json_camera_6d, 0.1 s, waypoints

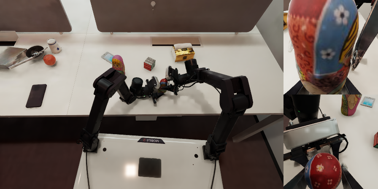R 128 -60 942, -83 19 52, 14 -84 52, 48. L 126 -28 997, 94 -9 34, 26 83 -50, 49. Camera 866, 1 -51 -86
{"right": {"position": [0.128, -0.060, 0.942], "rotation": [-0.534, -0.506, -0.677, 0.137, -0.842, 0.521], "gripper": 0.048}, "left": {"position": [0.126, -0.028, 0.997], "rotation": [0.231, -0.556, -0.799, 0.262, 0.826, -0.499], "gripper": 0.049}}

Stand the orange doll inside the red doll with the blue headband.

{"right": {"position": [0.127, -0.053, 0.954], "rotation": [-0.550, -0.506, -0.664, 0.144, -0.841, 0.522], "gripper": 0.031}, "left": {"position": [0.125, -0.029, 0.998], "rotation": [0.233, -0.556, -0.798, 0.267, 0.826, -0.497], "gripper": 0.039}}
